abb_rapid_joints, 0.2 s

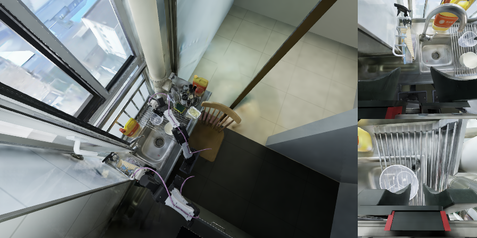R joints -32 122 100 -40 -20 -27, 440 -366 80, 55 5 -83, 1 -100 -6, 36. L joints -8 53 70 -55 -4 -5, 246 111 282, 79 -4 -61, -3 -100 3, 87. Camera 60 -47 1349, 15 -27 -95, -88 -48 0
T_ROB_R: MoveAbsJ [-32.4,122.4,100.4,-40.3,-19.8,-27.0], vmax, fine, tool0;
T_ROB_R: g_MoveTo 35.7;
T_ROB_L: MoveAbsJ [-8.1,52.9,69.6,-54.6,-4.2,-5.2], vmax, fine, tool0;
T_ROB_L: g_MoveTo 87.0;

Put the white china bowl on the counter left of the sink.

T_ROB_R: MoveAbsJ [-35.2,117.3,100.2,-45.6,-21.1,-30.4], vmax, fine, tool0;
T_ROB_R: g_MoveTo 48.9;
T_ROB_L: MoveAbsJ [-31.8,55.2,67.5,-58.8,-25.5,-29.5], vmax, fine, tool0;
